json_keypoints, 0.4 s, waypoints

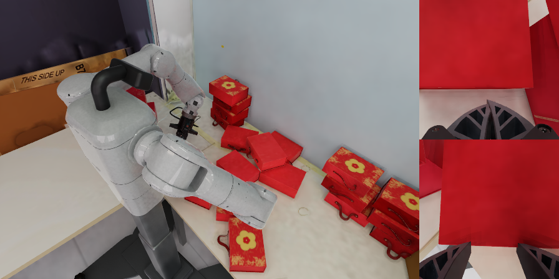R 165 53 83, 11 45 -89, 61 -74 -30, 43. L 333 192 90, -51 5 -86, -59 71 39, 3. Camera -213 -501 980, 54 47 -70, 65 -76 0
{"right": {"points": [150.9, -1.1, 189.1, 145.4, 76.3, 92.2, 184.0, 29.6, 73.5]}, "left": {"points": [394.1, 186.3, 193.2, 326.6, 200.5, 94.4, 339.8, 184.5, 85.6]}}

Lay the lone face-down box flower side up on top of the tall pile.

{"right": {"points": [150.5, 3.2, 157.2, 145.9, 79.6, 59.4, 185.2, 32.0, 41.4]}, "left": {"points": [388.5, 178.2, 151.0, 318.9, 194.8, 54.1, 331.5, 179.6, 44.9]}}
